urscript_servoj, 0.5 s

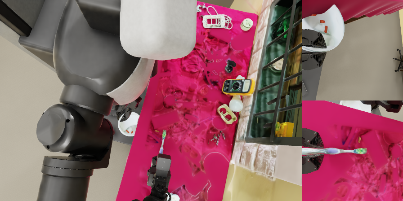R joints 63 -100 -11 -120 -20 5 27, 210 -275 37, -4 44 -90, 100 8 0, 12. L joints 1 26 -78 -100 -21 20 -30, -25 -154 -57, -26 -72 -65, -94 35 -1, 5. Camera 148 -200 967, -5 17 -98, 96 26 0
servoj([1.0967, -1.7409, -0.1938, -2.0906, -0.3417, 0.0793, 0.4666]) # right
rq_move(223) # right
servoj([0.0245, 0.4574, -1.3625, -1.7526, -0.3633, 0.3498, -0.5317]) # left
rq_move(241) # left

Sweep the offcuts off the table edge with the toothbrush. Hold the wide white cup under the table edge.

servoj([1.1132, -1.7561, -0.2089, -2.0851, -0.3501, 0.0764, 0.4611]) # right
rq_move(255) # right
servoj([0.0247, 0.4626, -1.3634, -1.7569, -0.3565, 0.3442, -0.5286]) # left
rq_move(255) # left
